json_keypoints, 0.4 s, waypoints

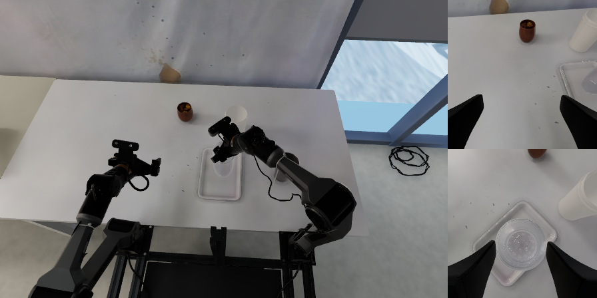R 288 -17 208, 36 34 -87, 69 -72 0, 65. L 224 258 218, 72 -11 -69, -15 -99 0, 99. Camera -154 -34 964, 50 2 -87, 5 -100 0
{"right": {"points": [244.7, -58.7, 312.1, 258.5, 13.2, 208.0, 317.5, -48.1, 208.2]}, "left": {"points": [137.1, 271.3, 300.5, 214.5, 198.9, 218.4, 232.5, 317.0, 218.2]}}

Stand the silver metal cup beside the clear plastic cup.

{"right": {"points": [208.6, -115.4, 357.6, 230.9, -34.8, 259.7, 291.1, -105.6, 259.3]}, "left": {"points": [137.2, 271.1, 300.6, 214.5, 198.7, 218.4, 232.6, 316.8, 218.3]}}
